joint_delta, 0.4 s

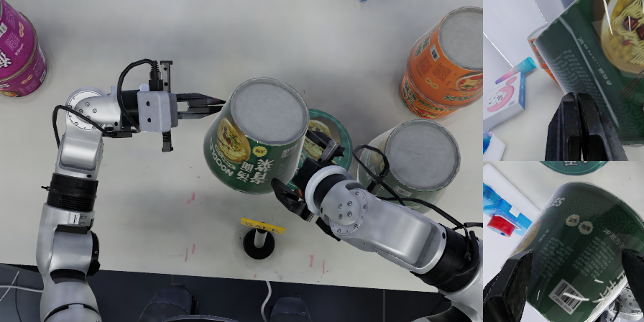R joints -77 -71 35 -32 -82 -75 15, 287 -72 243, 56 41 -72, -80 47 -36, 68. L joints -51 30 -9 26 -16 -7 -76, 357 35 237, 19 -97 -17, -90 -10 -42, 0. Camera 73 -21 993, 26 2 -96, 9 -100 0

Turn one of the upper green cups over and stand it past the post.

R444578492699708544461499 L618631570355251712463500
